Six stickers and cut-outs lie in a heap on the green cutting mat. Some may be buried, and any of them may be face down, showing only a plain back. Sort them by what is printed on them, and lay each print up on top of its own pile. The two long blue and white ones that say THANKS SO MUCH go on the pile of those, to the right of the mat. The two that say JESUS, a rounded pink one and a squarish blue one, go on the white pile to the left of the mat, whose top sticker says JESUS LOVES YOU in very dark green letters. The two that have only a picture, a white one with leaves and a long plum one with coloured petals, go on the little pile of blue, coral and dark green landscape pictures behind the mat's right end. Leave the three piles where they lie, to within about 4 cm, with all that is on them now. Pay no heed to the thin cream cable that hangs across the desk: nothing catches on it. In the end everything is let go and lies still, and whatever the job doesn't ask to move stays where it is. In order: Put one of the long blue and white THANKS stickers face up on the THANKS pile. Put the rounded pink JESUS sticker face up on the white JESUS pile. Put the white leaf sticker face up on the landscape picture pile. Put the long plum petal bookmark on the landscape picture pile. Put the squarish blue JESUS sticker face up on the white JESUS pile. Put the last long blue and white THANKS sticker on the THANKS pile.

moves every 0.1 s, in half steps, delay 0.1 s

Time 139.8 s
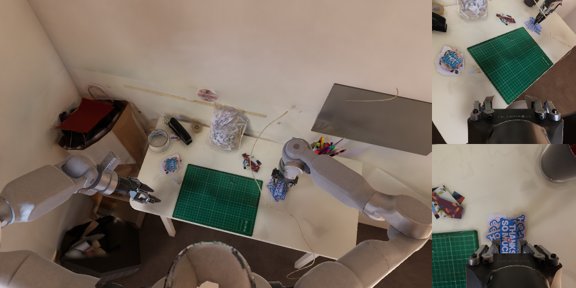C564 R562841366500600500595500467031e623739305 L451814350564577502553459426057e365697290

R503508508
R501508506500498500490
R500510504
R502510502
R502506500
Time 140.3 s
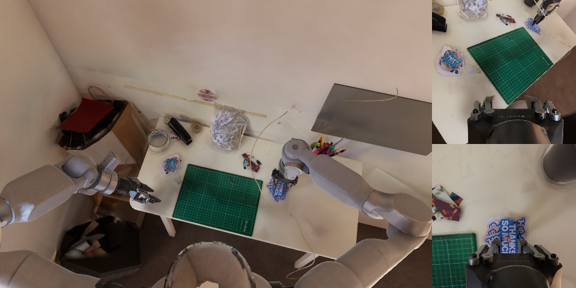C564 R562843367500600500595500468031e623739306 L451814350564577502553459426057e365697290

hold
hold
hold
R500500500500498500514
R500500500500498500513
R500500500502500500510
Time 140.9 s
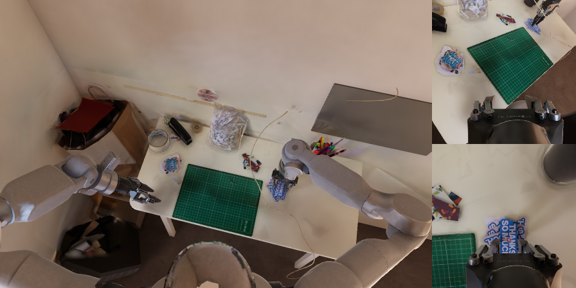C564 R563844367500600500595500469040e622739306 L451814350564577502553459426057e365697290

hold
hold
hold
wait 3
R500476500
R502452498
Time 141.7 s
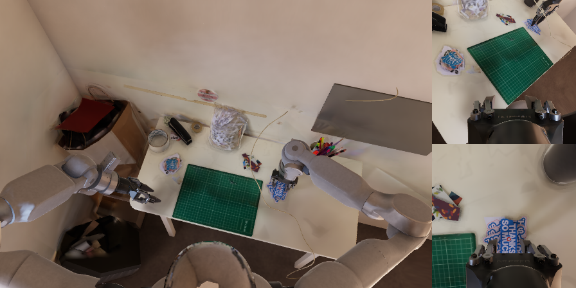C564 R563842365500600499595500469042e624738304 L451814350564577502553459426057e365697290

R510426497
R515412492
R524414481
R526420475
R528434475
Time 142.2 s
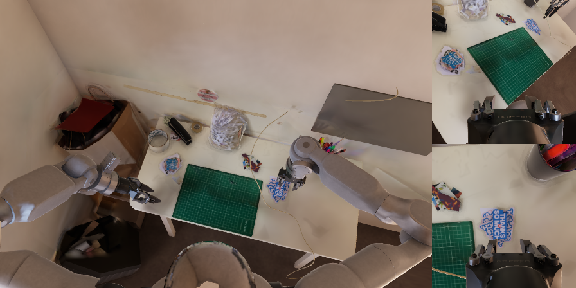C564 R567826360500600499595500468042e629732298 L451814350564577502553459426057e365697290

R524444477
R513466491e512474483
R504484502e504482498
R498494504
R501494506
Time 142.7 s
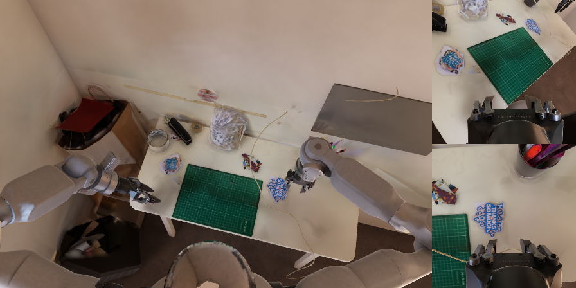C564 R571820356500600500595500469042e632727293 L451814350564577502553459426057e365697290

R499494506
R499494506
R500496504
hold
hold
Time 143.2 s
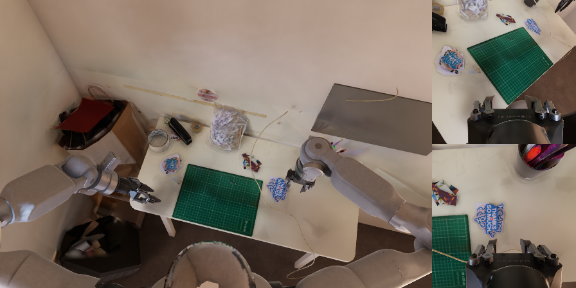C564 R570819357500600500595500469042e632727293 L451814350564577502553459426057e365697290

hold
hold
hold
hold
hold
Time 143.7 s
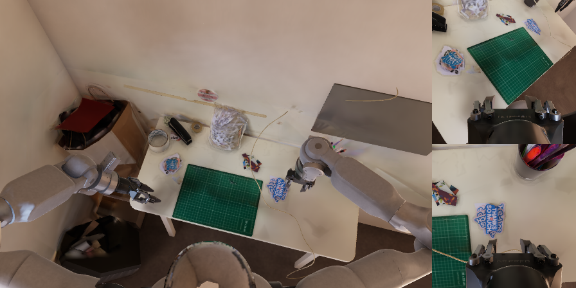C564 R570819357500600501595500469042e632727293 L451814350564577502553459426057e365697290

hold
hold
hold
hold
hold
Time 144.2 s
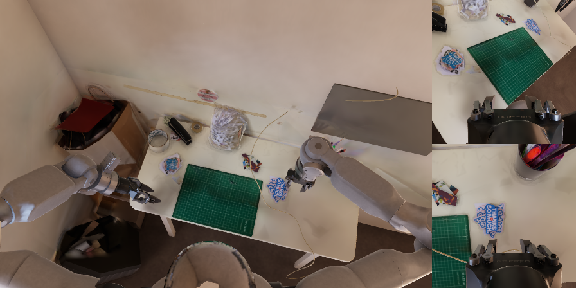C564 R570819357500600501595500469042e632727293 L451814350564577502553459426057e365697290

done
